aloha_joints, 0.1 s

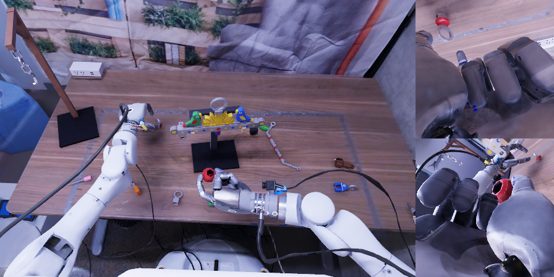R joints -68 -56 -21 -132 -150 4 -35, 387 25 208, 87 49 -7, 48 -87 -13, 36, tips -51 -142 240, -49 -189 241, -19 -135 143, 4 -133 146, 21 -137 140. L joints 42 34 30 -90 45 28 -4, 675 261 75, 33 -6 -94, 82 51 25, 45, tips -84 139 217, -84 194 218, -35 141 113, -14 141 110, 7 145 107. Camera 30 10 881, 58 4 -81, 6 -100 0
[0.728, 0.589, 0.527, -1.575, 0.784, 0.483, -0.070, 0.47, -0.084, 0.139, 0.217, -0.084, 0.194, 0.218, -0.035, 0.141, 0.113, -0.014, 0.141, 0.110, 0.007, 0.145, 0.107, -1.181, -0.984, -0.374, -2.310, -2.620, 0.064, -0.605, 0.38, -0.051, -0.142, 0.240, -0.049, -0.189, 0.241, -0.019, -0.135, 0.143, 0.004, -0.133, 0.146, 0.021, -0.137, 0.140]

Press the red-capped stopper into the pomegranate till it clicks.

[0.706, 0.569, 0.535, -1.529, 0.778, 0.471, -0.053, 0.50, -0.084, 0.139, 0.217, -0.084, 0.194, 0.218, -0.035, 0.141, 0.113, -0.014, 0.141, 0.109, 0.007, 0.145, 0.107, -1.181, -0.984, -0.374, -2.310, -2.620, 0.064, -0.605, 0.00, -0.051, -0.142, 0.240, -0.049, -0.189, 0.241, -0.019, -0.135, 0.143, 0.004, -0.133, 0.146, 0.021, -0.137, 0.140]
